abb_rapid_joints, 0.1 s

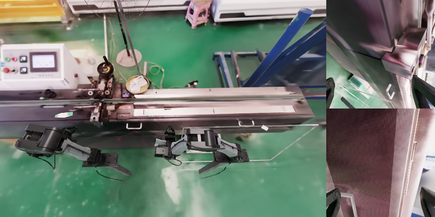R joints 86 138 69 -14 70 -9, 181 -31 -28, 94 -1 -35, 35 2 94, 98. L joints 82 99 43 -49 51 23, 156 582 49, 74 -26 -61, 55 -28 79, 97. Camera -179 20 957, 49 -1 -87, -3 -100 0
T_ROB_R: MoveAbsJ [86.2,137.6,69.3,-14.1,69.5,-9.4], vmax, fine, tool0;
T_ROB_R: g_MoveTo 97.5;
T_ROB_L: MoveAbsJ [82.4,98.8,43.0,-48.7,50.5,23.0], vmax, fine, tool0;
T_ROB_L: g_MoveTo 97.4;

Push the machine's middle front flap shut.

Stop;
